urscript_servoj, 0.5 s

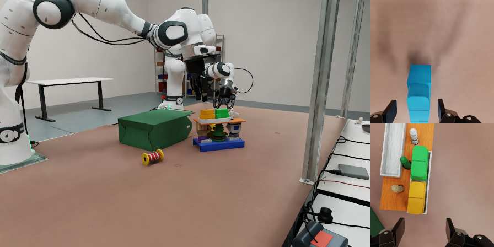R joints 24 36 27 -80 -20 123 -1, 541 18 234, 14 14 -98, 83 -56 4, 61. L joints 52 2 -27 -158 -53 141 -35, 343 588 54, 14 -50 -86, 95 30 -2, 60. Camera 1120 -907 397, -57 79 -24, 81 58 0
servoj([0.4262, 0.6224, 0.4794, -1.3993, -0.3451, 2.1541, -0.0218]) # right
rq_move(80) # right
servoj([0.9157, 0.0393, -0.4656, -2.7534, -0.9185, 2.4578, -0.6181]) # left
rq_move(84) # left

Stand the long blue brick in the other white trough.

servoj([0.4026, 0.6135, 0.4754, -1.4424, -0.3440, 1.9253, -0.1649]) # right
rq_move(77) # right
servoj([0.9077, 0.0593, -0.4730, -2.7503, -0.9226, 2.4917, -0.5986]) # left
rq_move(198) # left
